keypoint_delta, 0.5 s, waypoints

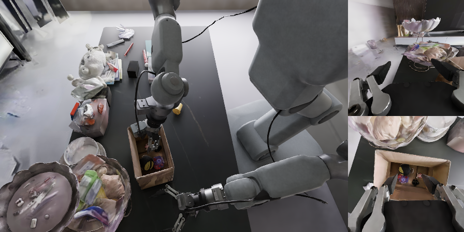R -108 713 344, -29 95 -13, -41 0 91, 68. L -71 714 96, -95 26 -20, -21 -3 98, 100. Camera 894, 0 83 56, 100 0 0

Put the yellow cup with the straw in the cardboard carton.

R560509657550504502497504476 L500500500499500504501500496
